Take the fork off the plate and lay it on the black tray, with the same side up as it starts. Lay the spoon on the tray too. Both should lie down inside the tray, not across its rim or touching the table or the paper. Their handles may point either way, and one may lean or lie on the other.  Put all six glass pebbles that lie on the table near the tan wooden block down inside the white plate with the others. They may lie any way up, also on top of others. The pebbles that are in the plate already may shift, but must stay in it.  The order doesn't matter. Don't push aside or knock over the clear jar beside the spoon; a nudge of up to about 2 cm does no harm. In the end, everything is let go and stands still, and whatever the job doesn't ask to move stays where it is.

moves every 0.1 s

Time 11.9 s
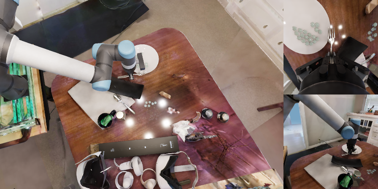C574 R484721340500600500514500401012

R458501461500545500490
R463501467500539500490
R469501474500532500490
R477501482500524500490
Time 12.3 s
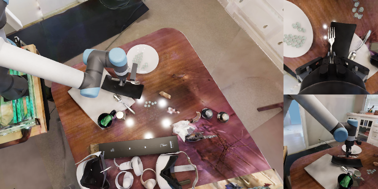C574 R475721332500600500481500402012

R485501489500515500490
R491501494500509500490
R495501497500505500490
R497501499
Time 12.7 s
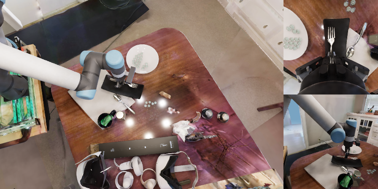C574 R472721330500600500471500404012

R498501499
hold
hold
hold
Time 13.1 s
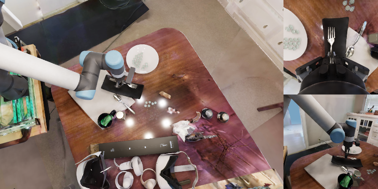C574 R472722330500600500470500405012

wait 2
R499505500500498500490
R498510500
R498514499500497500490
R497515499
R498517499
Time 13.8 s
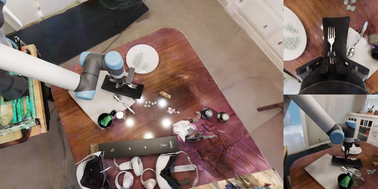C574 R471723329500600500472500404012

R498518499
R498516500
R498515500
R498513500
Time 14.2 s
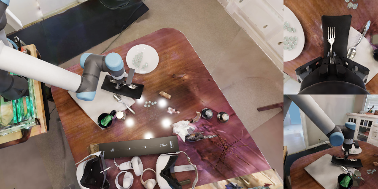C574 R471726329501600500472500404012

R498510500
R499508500
R499506500500499501514
R499505500500499501513
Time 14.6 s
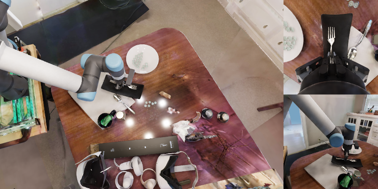C574 R471728329500600500473500404012

R499504500500500500513
R499503500500500500513
R500502500500500500508
hold
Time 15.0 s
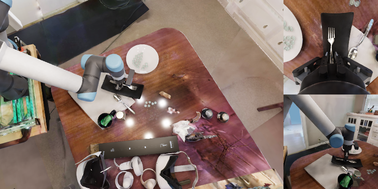C574 R471729329500600500473500404025

hold
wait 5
R500493500
R500487500
R500481500
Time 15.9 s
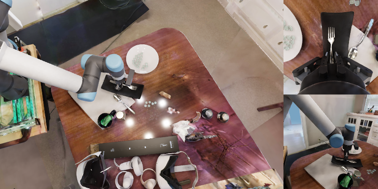C574 R471728329500600500473500404025

R501476500
R501477500
R502482500
R502487500
